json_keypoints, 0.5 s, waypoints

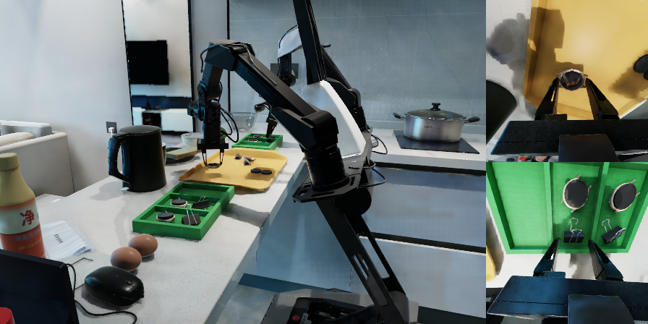R 335 -367 61, 31 -7 -95, 6 -99 9, 50. L 384 100 46, 7 -14 -99, -89 -47 1, 45. Camera -152 1132 389, 37 -89 -28, -92 -38 0
{"right": {"points": [298.1, -359.1, 175.0, 333.5, -332.4, 58.1, 337.4, -401.7, 64.3]}, "left": {"points": [375.8, 116.9, 164.7, 355.4, 84.7, 46.4, 412.6, 114.7, 46.0]}}

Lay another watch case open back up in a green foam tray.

{"right": {"points": [302.0, -307.1, 177.6, 321.6, -268.4, 60.6, 344.7, -332.6, 63.2]}, "left": {"points": [365.4, 165.4, 172.9, 351.2, 135.8, 54.4, 397.8, 161.9, 54.4]}}
